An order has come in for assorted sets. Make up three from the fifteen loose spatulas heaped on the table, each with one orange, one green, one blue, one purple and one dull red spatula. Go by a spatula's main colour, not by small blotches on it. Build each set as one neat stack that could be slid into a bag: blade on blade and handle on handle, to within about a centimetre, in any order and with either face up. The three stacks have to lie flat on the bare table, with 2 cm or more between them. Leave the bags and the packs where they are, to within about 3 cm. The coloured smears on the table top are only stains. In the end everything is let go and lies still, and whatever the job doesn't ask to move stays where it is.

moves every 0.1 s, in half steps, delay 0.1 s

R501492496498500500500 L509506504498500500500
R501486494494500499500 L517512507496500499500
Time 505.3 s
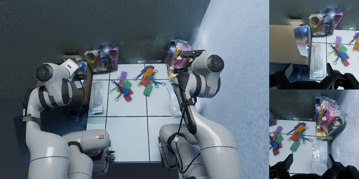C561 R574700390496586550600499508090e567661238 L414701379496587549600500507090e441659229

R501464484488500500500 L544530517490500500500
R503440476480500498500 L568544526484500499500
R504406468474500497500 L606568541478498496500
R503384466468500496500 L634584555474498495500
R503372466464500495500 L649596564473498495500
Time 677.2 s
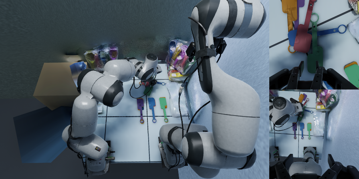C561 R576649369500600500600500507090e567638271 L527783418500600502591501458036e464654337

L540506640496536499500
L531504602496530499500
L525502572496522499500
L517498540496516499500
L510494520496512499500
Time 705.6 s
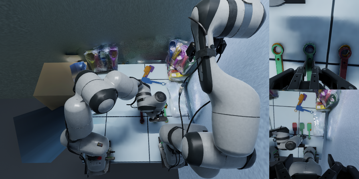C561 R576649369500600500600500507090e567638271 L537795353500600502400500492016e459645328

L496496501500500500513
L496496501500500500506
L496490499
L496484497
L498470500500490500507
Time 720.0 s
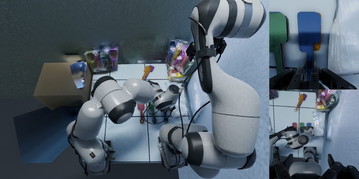C561 R576649369500600500600500507090e567638271 L559795360500600498600500507015e478652321

L499498496
L499498494
L497498493
L497498495
L497498495
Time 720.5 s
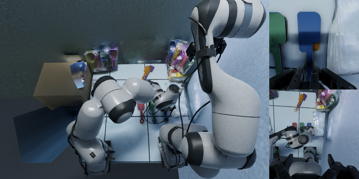C561 R576649369500600500600500507090e567638271 L559795360501600498600499507015e478652322

L496498497
L496498497
L496498497
L496498497
L496498497
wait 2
L498498498500500500514
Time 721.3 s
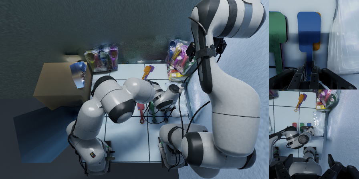C561 R576649369500600500600500507090e567638271 L559795360500600497600500508015e478652322

L498498500500500500514
L498496500500500500514
L498496500500500500507
L498490500
L498484500
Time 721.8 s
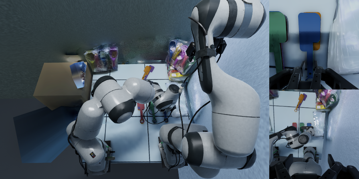C561 R576649369500600500600500507090e567638271 L559795360500600497600500508029e478652322

L494470509502502500500
L488458518502504500500
L474450548502510500500
L462448572502514500500
L442454611502518500500
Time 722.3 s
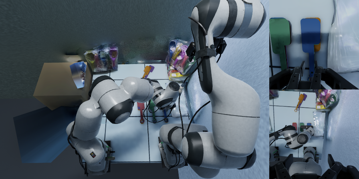C561 R576649369500600500600500507090e567638271 L557790363500600498600500505029e475650321

L429464637502522500500
L423478654500524500500
L422488662500524500500
L424498662502524500500
L429506664502526500500
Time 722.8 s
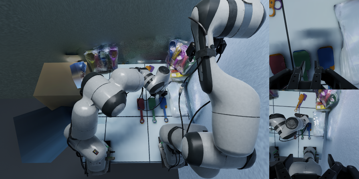C561 R576649369500600500600500507090e567638271 L544783386500600498600500491029e468648326

L435514665502526500500
L437518667502526500500
L436520671502526500500
L433520674502526502500
L441520658502524502500
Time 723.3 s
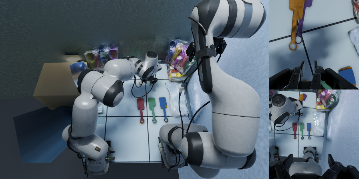C561 R576649369500600500600500507090e567638271 L526781418501600499596499473029e463653337

L452520639502522502500
L470520604504518503500
L483518576503512505500
L495518548503508505500
L500514531503506505500
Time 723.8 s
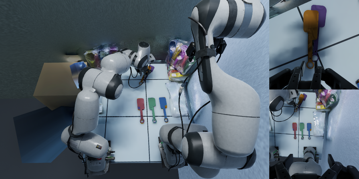C561 R576649369500600500600500507090e567638271 L517782437502600499593498463029e461660346

L500514522503504505500
L498514520503502505500
L499514518503502507500
L499514518503502507500
L497512518503502507500
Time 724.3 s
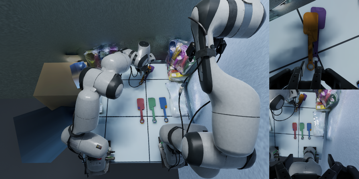C561 R576649369500600500600500507090e567638271 L517782439502600499592498462029e461662347

L499510514
L500506508
hold
hold
L496496497
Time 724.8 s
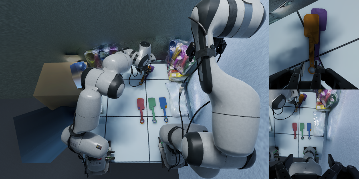C561 R576649369500600500600500507090e567638271 L517784441500600500592500460029e462664349

L496496497
L496496497
L496496497
L497496495
L499496496
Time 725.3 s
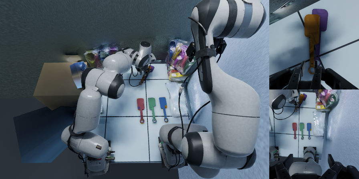C561 R576649369500600500600500507090e567638271 L517784441499600500592501461029e463664349

L499496496
L499496496
L500508500
L503522507
L508542520
L515560536
L519570540
L522574543
L520562534
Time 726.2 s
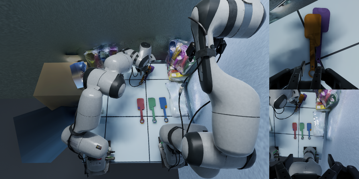C561 R576649369500600500600500507090e567638271 L517788442499600499592501461029e464667351

L517548528
L514536523
L512528521
L510524520
L510524520505502497500
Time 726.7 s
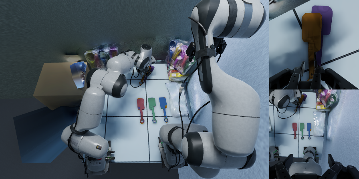C561 R576649369500600500600500507090e567638271 L518795444498600498592501461029e465673354

L511522518505502497500
L511520518505502495500
L511518518
L511516518
L509516516
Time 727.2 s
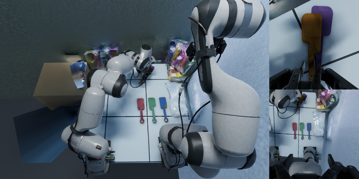C561 R576649369500600500600500507090e567638271 L519796445498600499592501461029e466674355

L508514514
L504512509
L503506507
L501504504
hold
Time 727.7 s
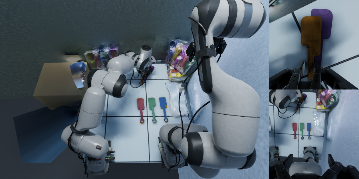C561 R576649369500600500600500507090e567638271 L520798447500600500592501461029e466675355

hold
hold
hold
hold
hold
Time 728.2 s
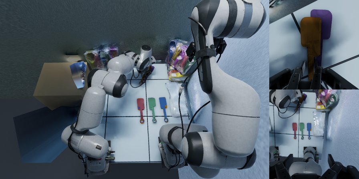C561 R576649369500600500600500507090e567638271 L520798447500600501592501460029e466675355

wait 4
L500502498498498500471
L500502498498498500471
L500502498498498500472
L499504496498498502485
L499504496498498502485
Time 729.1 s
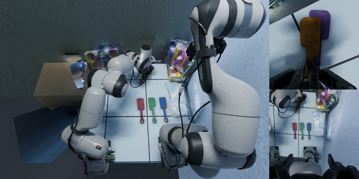C561 R576649369500600500600500507090e567638271 L520798447500600501592500460015e466675355

L499504496498500502485
L499494496
L499484496
L499466496
L499448496
L499434494
L500424490
L501424486
L501430484
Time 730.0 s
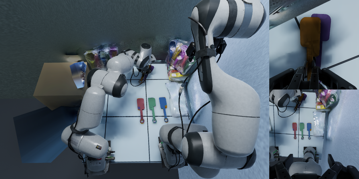C561 R576649369500600500600500507090e567638271 L520794449500600501592501460015e465675355

L501442482
L502452480
L502460480
L502464480
L502464480
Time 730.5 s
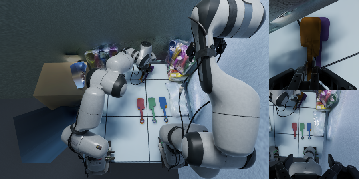C561 R576649369500600500600500507090e567638271 L519790449500600502592501460015e465672354

L502464480
L503466482
L503476486
L500488488
L498502491
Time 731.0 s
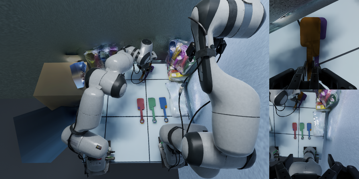C561 R576649369500600500600500507090e567638271 L520785448499600500592501460015e465670353

L497508493
L498508498
L500504502
L501502504
L501500506
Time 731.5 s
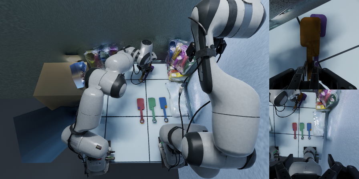C561 R576649369500600500600500507090e567638271 L520786446499600499592500460015e465670352

L501500506
L501500506
L501500504
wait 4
L500498490500496500490
L504496480
L508492449500488500490
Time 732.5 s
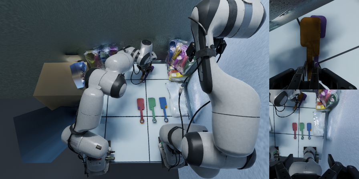C561 R576649369500600500600500507090e567638271 L520786447500600500592500460015e465670352

L513488421500482500490
L522486376500476500490
L529482343500472502490
L529484320502470502490
L526484312502470502490
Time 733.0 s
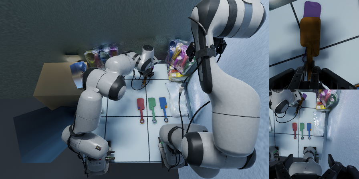C561 R576649369500600500600500507090e567638271 L523786434501600499595499468015e465662347

L525484311502468502490
L522486313502468502490
L521486317502468502490
L525488319502468500490
L527490320500468500490
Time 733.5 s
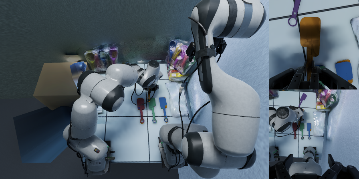C561 R576649369500600500600500507090e567638271 L530785397500600499599500487015e465648329

L527490322502470500490
L524498346502472500490
L522504368502474500490
L516516407502478498490
L512524437502484498490
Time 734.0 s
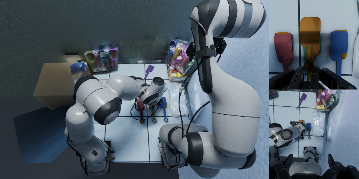C561 R576649369500600500600500507090e567638271 L535787368499600499600501504015e464642317

L508528467502488498490
L509530483500492500490
L511528494
L515526497
L516522499
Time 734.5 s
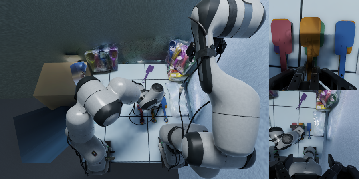C561 R576649369500600500600500507090e567638271 L534791362500600499600500509015e465642316

L516518501
L518512503
L518508503
L518506503
L518504503
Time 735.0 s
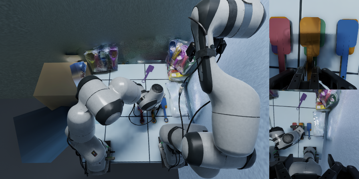C561 R576649369500600500600500507090e567638271 L534793361500600499600500509015e466643317

L518504503
L518504503
L516504503
L511504504
L505502505
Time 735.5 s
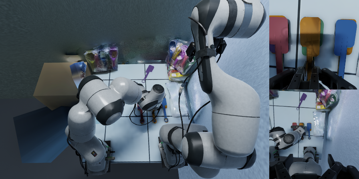C561 R576649369500600500600500507090e567638271 L535794361500600499599500511015e467643317

L499500504
L495498503
L494498501
L494498499
L496498499
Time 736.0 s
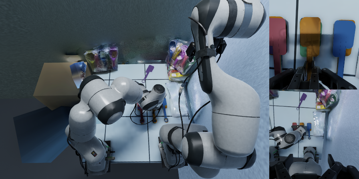C561 R576649369500600500600500507090e567638271 L536794362500600500599500510015e468644318

L496498497
L496496497
L496498497
L496498497
L496496497500500500514
L496496497500500500513
L496496497500500500513
L496496497500500500507
L496490497
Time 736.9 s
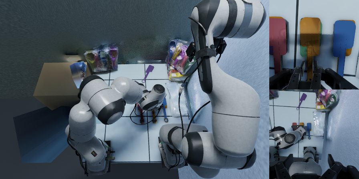C561 R576649369500600500600500507090e567638271 L536794362500600500599500510029e468644318

L496484497
L496470509500504500507
L494458521500506500507
L490450553500514500506
L486448585500522498500
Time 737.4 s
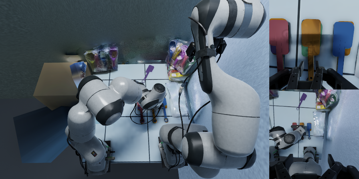C561 R576649369500600500600500507090e567638271 L536792362499600500599501510035e467643317

L479456630500530498500
L474466664498534498500
L475482683498536500500
L479496692496538499500
L487514693496538499500
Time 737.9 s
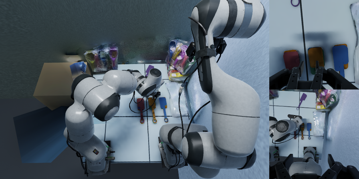C561 R576649369500600500600500507090e567638271 L529781387499600502600501492036e462643321

L491526694496540499500
L492530696496540499500
L492530698496540499500
L494528676496536499500
L498526657496534497500
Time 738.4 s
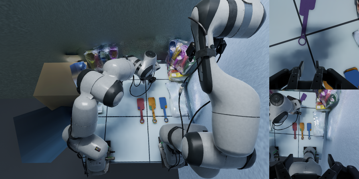C561 R576649369500600500600500507090e567638271 L523780421499600501595502470036e463653336

L504524615496528497500
L508522583496522497500
L512520551496516497500
L513516529498510498500
L511514518498508498500
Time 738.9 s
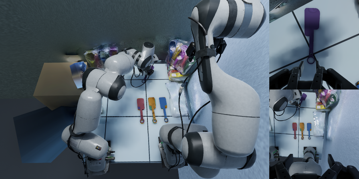C561 R576649369500600500600500507090e567638271 L522782438498600501591502459036e464662347

L510514512498506498500
L510514510496506497500
L508514510496506497500
L508514510497506495500
L507512507
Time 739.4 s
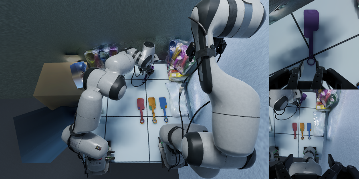C561 R576649369500600500600500507090e567638271 L522782439498600500590502457036e465664348

L503508505
L502502502
hold
L505496497
L503496496
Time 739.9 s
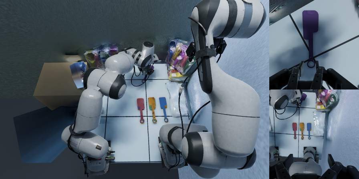C561 R576649369500600500600500507090e567638271 L522784441499600500590500455036e464666349

L503498494
L501498496
L501498496
L501498496
L498498498
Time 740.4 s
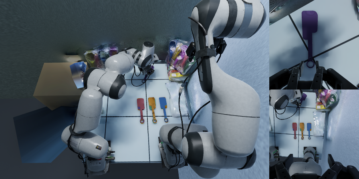C561 R576649369500600500600500507090e567638271 L523784440500600500590500455035e465666349

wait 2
L499510504
L500522508
L507540526
L512560541
L515568548
L515572548
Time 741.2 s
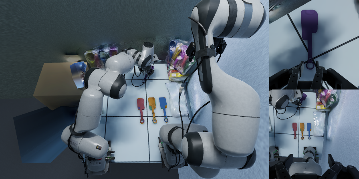C561 R576649369500600500600500507090e567638271 L523786441500600499590499456035e465667350

L513560539
L510546531
L510532524
L506524520
L505520517
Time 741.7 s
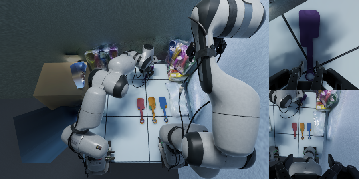C561 R576649369500600500600500507090e567638271 L524795445501600498590498456035e467675355

L505520517
L505518517
L505516517
L505514517
L505514517506500503500
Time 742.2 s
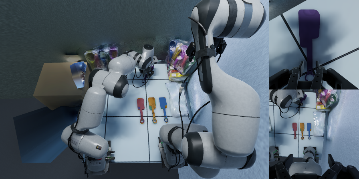C561 R576649369500600500600500507090e567638271 L525797445501600498590498456035e467676355

L504512513
L502510509
L501506506
L497500504
L495498503
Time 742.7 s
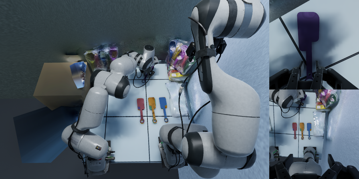C561 R576649369500600500600500507090e567638271 L526799447500600500590499455036e469678356

L494498501
L496498499
hold
hold
hold
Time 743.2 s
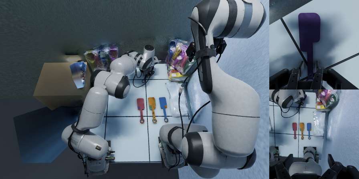C561 R576649369500600500600500507090e567638271 L525798447500600500589500455036e469678356

hold
hold
L501498496
L501500496498500500464
L501500496498500500464
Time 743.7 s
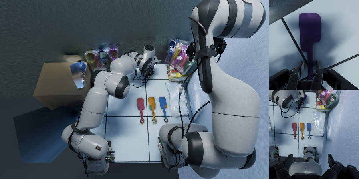C561 R576649369500600500600500507090e567638271 L525798447500600500590501456035e469678356

L501500496498500500465
L499502496498500500481
L497502495498500500486
L497502495498500500486
L497492495498500500486
L497482495
L497464495
L499446496
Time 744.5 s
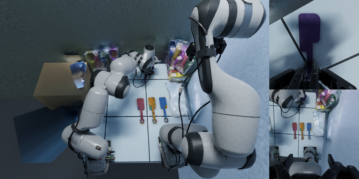C561 R576649369500600500600500507090e567638271 L525798447500600500590500456015e469678356

L498436498
L498434498
L498444498
L499458496
L499472494
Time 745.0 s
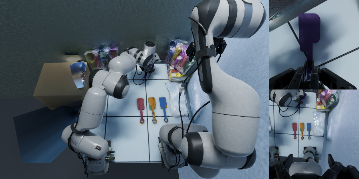C561 R576649369500600500600500507090e567638271 L525790447499600500590501456015e468675354

L499482494
L499488494
L499490494
L499490494
L499490494
L499490494
L499492494
